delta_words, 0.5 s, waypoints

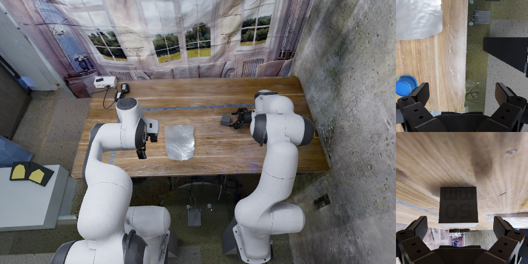R 204 1201 805, -80 55 25, -31 -1 -95, 85. L -244 956 480, -1 100 -2, 6 -2 -100, 85. Camera 1256, 0 86 51, 100 0 0

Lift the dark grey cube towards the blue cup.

R left 9 down 21 away 6 tipright 2
